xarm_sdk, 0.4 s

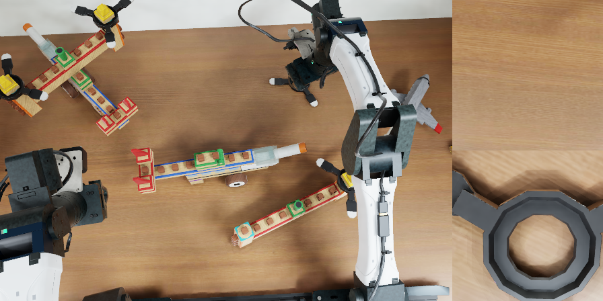R 551 -198 57, 21 11 -97, 42 -91 -1, 81. L 216 282 208, 42 5 -91, 11 -99 0, 55. Camera 30 27 893, 36 -1 -93, -5 -100 -1
right.set_servo_cartesian([550.9, -198.0, 56.6, -179.3, -13.6, 24.9])
right.set_gripper_position(720)
left.set_servo_cartesian([216.5, 282.1, 207.9, -179.9, -24.7, 6.3])
left.set_gripper_position(489)

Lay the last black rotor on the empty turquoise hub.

right.set_servo_cartesian([555.9, -195.1, 24.5, -179.3, -13.6, 24.9])
right.set_gripper_position(726)
left.set_servo_cartesian([216.5, 282.0, 208.0, -180.0, -24.7, 6.3])
left.set_gripper_position(494)
